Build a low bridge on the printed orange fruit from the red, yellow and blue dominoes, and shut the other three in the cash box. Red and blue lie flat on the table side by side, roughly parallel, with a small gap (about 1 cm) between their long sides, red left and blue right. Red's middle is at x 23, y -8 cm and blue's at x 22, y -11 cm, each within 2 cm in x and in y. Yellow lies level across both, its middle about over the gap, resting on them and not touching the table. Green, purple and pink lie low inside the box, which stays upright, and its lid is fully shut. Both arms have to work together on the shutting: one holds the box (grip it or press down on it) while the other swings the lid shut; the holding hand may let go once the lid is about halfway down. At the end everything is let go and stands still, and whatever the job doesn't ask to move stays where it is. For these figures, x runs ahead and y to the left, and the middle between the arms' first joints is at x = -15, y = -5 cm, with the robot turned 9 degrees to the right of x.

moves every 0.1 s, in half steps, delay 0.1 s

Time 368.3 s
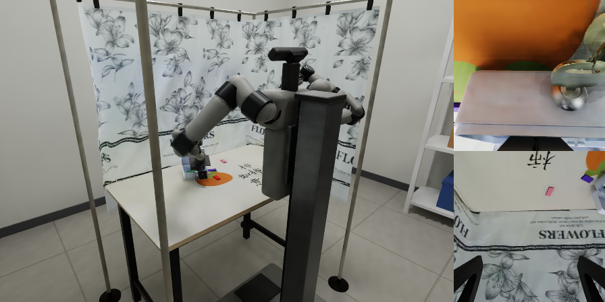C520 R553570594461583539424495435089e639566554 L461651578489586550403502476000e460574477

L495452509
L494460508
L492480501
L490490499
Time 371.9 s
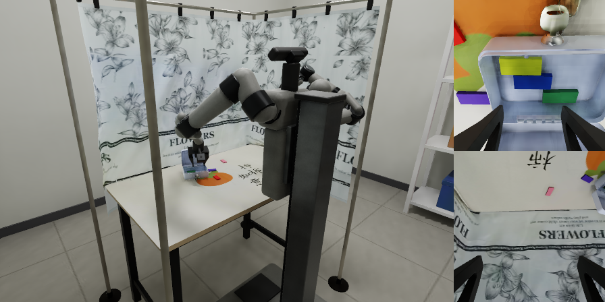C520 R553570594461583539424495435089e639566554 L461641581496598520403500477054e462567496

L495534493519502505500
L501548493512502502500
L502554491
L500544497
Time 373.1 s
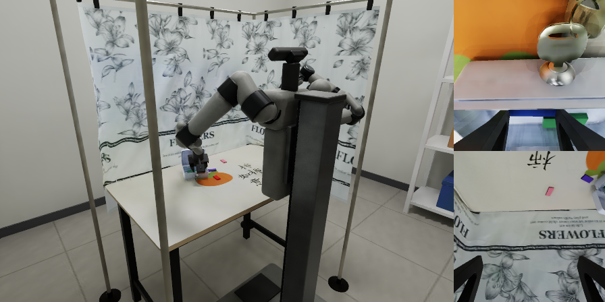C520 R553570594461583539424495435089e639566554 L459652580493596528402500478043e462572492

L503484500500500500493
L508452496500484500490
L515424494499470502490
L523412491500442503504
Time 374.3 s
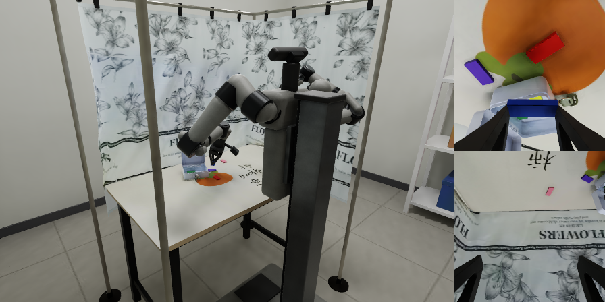C520 R553570594461583539424495435089e639566554 L484638571474596498498497400043e466575490

L531494503504406508504
L539526504502428504500e548462605
L537554505502456501490
L519566505502480501490
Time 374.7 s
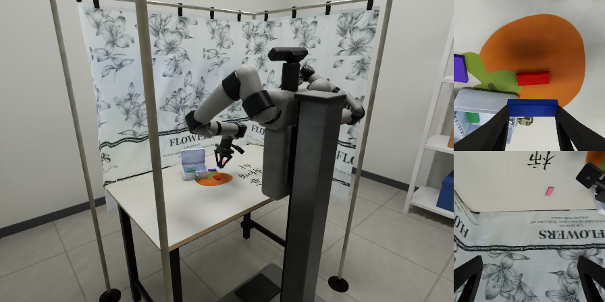C520 R553570594461583539424495435089e639566554 L489641573474596487548501412043e470566507

L509572495497494500504
L505546497e512514507
L504520501e507492511
L500498506502500501490
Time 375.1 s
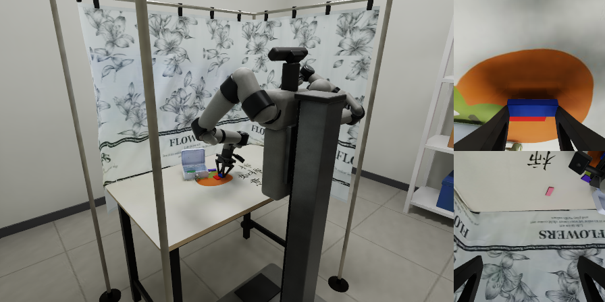C520 R553570594461583539424495435089e639566554 L491652570476596483551498414043e474571510

L494494508
L499498502502500501504
hold
L499498502500500500490
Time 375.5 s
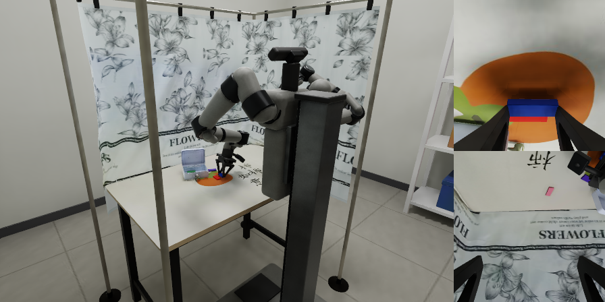C520 R553570594461583539424495435089e639566554 L491651571474595485551500414043e474570511

hold
L500500500500500500504
hold
L500500500500500500490
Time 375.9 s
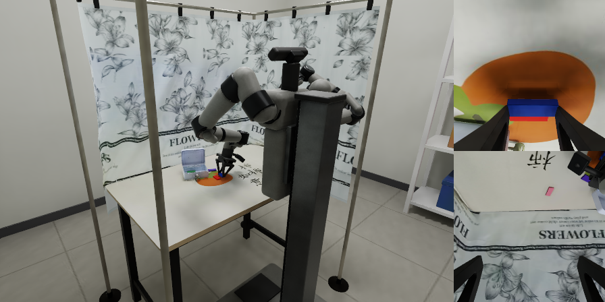C520 R553570594461583539424495435089e639566554 L491651571475595485551500414043e474570511

L496504502
L495508503500496500504
L493514505
L499516507501498498490
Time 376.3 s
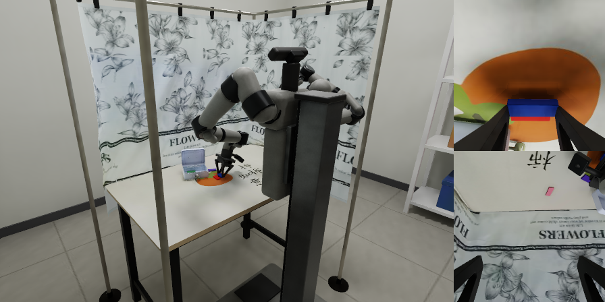C520 R553570594461583539424495435089e639566554 L489652571474595484552500415043e475570511

L500510506e504494508
L502504504501500498504e502486510
L500500503502500501514
L503500500500500500510
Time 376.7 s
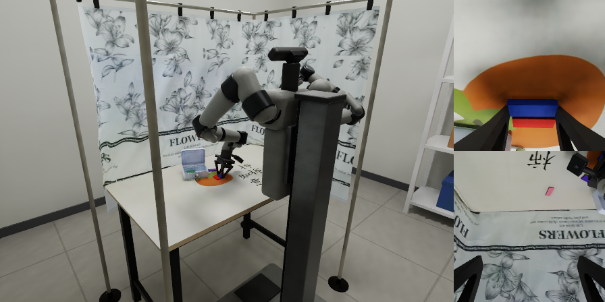C520 R553570594461583539424495435089e639566554 L489654572475596485553500415045e475570512

L501500498500500500507
hold
L499480502
L497464500
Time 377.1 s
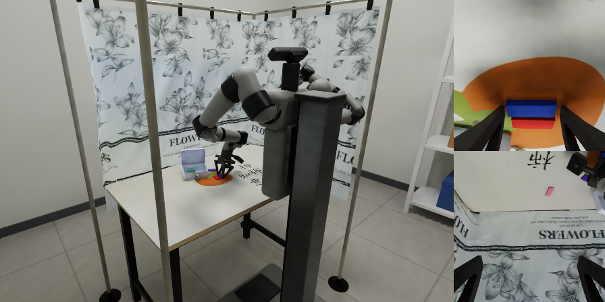C520 R553570594461583539424495435089e639566554 L489653572475596485553500415052e473568511

L466436506503514490500
L431422505507524480500e430434431
L380440506512530473482e418444395
L357466508516538469482
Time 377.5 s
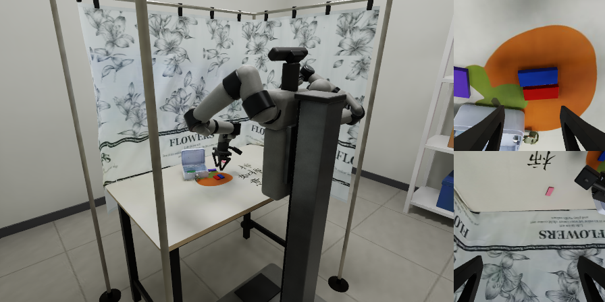C520 R553570594461583539424495435089e639566554 L481640576487599494537499407045e466561503

L390498494509528474490
L430518483504516483500
L478528492501510490500
L497526500
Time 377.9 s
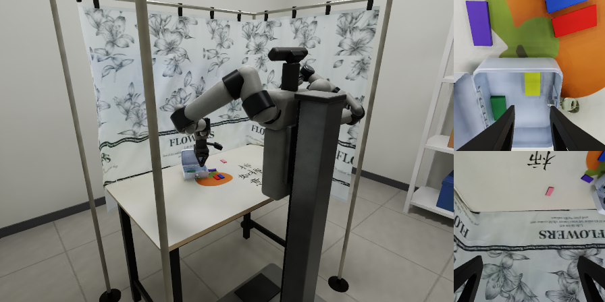C520 R553570594461583539424495435089e639566554 L465641575499600499522500402033e459558491

L497516503
L502508504
L500500506
L499498504
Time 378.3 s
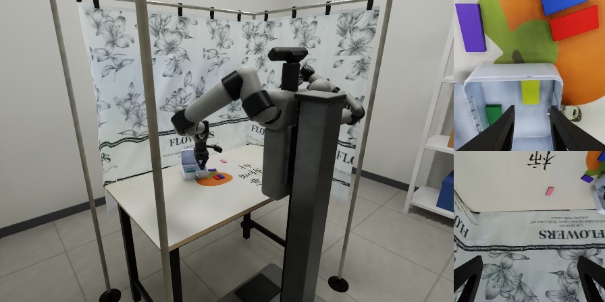C520 R553570594461583539424495435089e639566554 L465643575500600499522499402033e459560491

L499498504
L499498504
L499498504
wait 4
L514490493500494500527
L527480486500490500527
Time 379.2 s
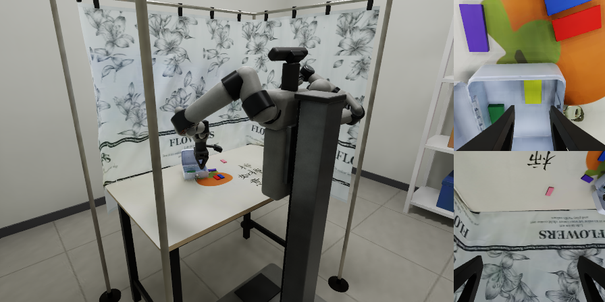C520 R553570594461583539424495435089e639566554 L464643575500600500524500403043e459560491

L575470479500476500516
L608470473498462499500
L617482488498462499500
L607494506501466498500
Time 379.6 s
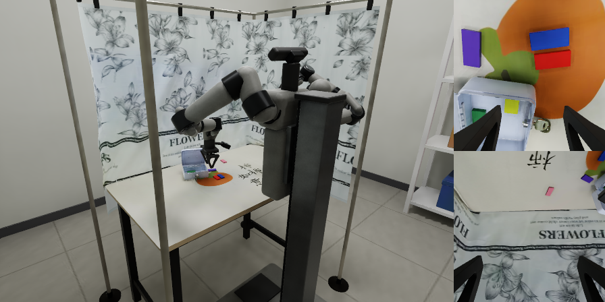C520 R553570594461583539424495435089e639566554 L481638572499600500545500411058e461561493

L569520511501480498500
L537544502498494496500
L509548495
L499540492
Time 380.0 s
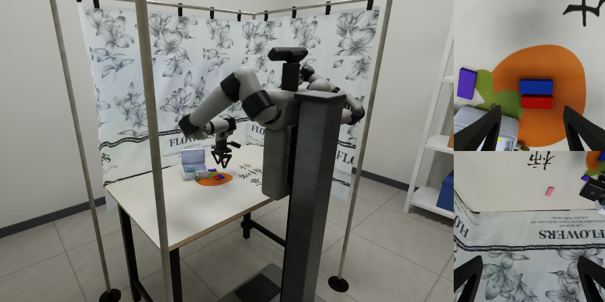C520 R553570594461583539424495435089e639566554 L490643574500600500554500416058e464567498

L502520494
L504508498
L504502498
hold
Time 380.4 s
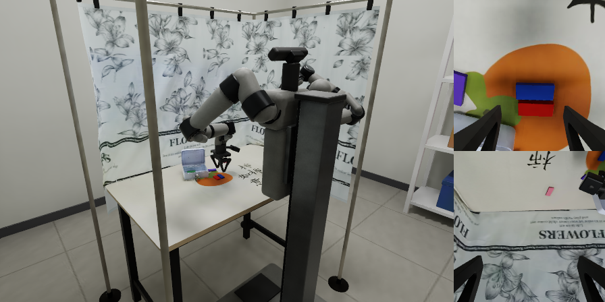C520 R553570594461583539424495435089e639566554 L490645574500600500554500416058e465569498

hold
L501502496
L503502497
hold
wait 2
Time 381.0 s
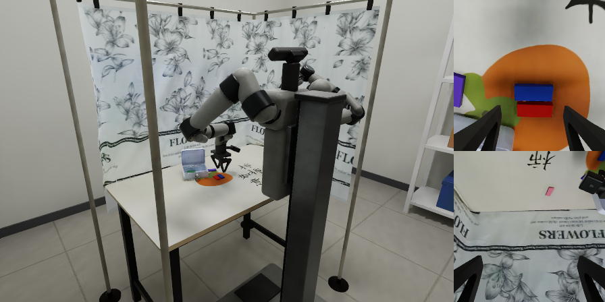C520 R553570594461583539424495435089e639566554 L490646573500600500553500415058e465569498

hold
L500506500
L501512498
L501528498
L503544497500502500500
L504542495
L504534495
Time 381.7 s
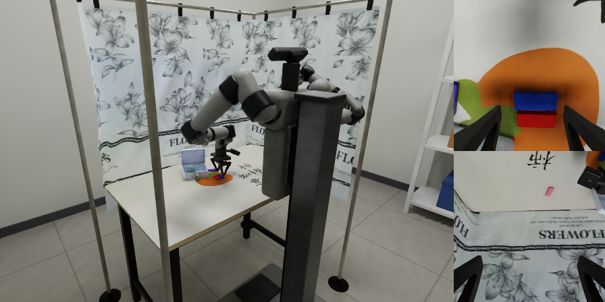C520 R553570594461583539424495435089e639566554 L490652573500600500553500415058e466572498

L502518501
L502510501
L500504503500500500478
L500502503500500500478
